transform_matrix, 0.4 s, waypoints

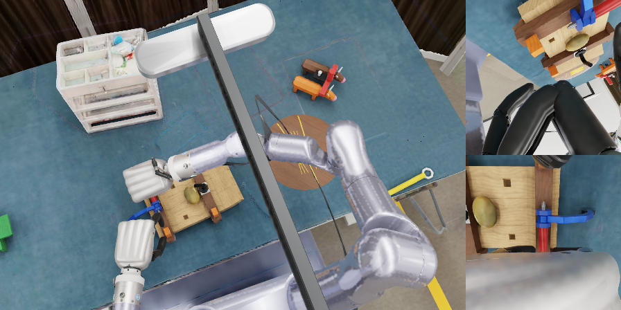R 373 129 92, -1 0 -100, -9 100 0, 22, tips -12 98 110, -31 114 140, -31 74 86, -43 74 67, -58 71 57. L 256 127 127, 7 -73 -68, 90 -24 36, 22, tips 19 97 115, 44 112 140, 34 77 77, 47 83 63, 62 81 51. Camera -24 59 1262, 33 -12 -94, -35 -94 0
right matrix: -0.996 -0.086 -0.015 0.373 -0.086 0.996 0.000 0.129 0.015 0.001 -1.000 0.092; gripper: 0.022; thumb: -0.012 0.098 0.110; index: -0.031 0.114 0.140; middle: -0.031 0.074 0.086; ring: -0.043 0.074 0.067; little: -0.058 0.071 0.057
left matrix: 0.425 0.903 0.071 0.256 0.635 -0.241 -0.734 0.127 -0.646 0.357 -0.675 0.127; gripper: 0.022; thumb: 0.019 0.097 0.115; index: 0.044 0.112 0.140; middle: 0.034 0.077 0.077; ring: 0.047 0.083 0.063; little: 0.062 0.081 0.051

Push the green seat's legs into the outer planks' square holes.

right matrix: -0.997 -0.083 0.001 0.377 -0.083 0.997 -0.008 0.126 0.000 -0.008 -1.000 0.096; gripper: 0.028
left matrix: 0.427 0.902 0.062 0.256 0.624 -0.245 -0.742 0.129 -0.654 0.356 -0.667 0.126; gripper: 0.027; thumb: 0.019 0.097 0.114; index: 0.044 0.111 0.140
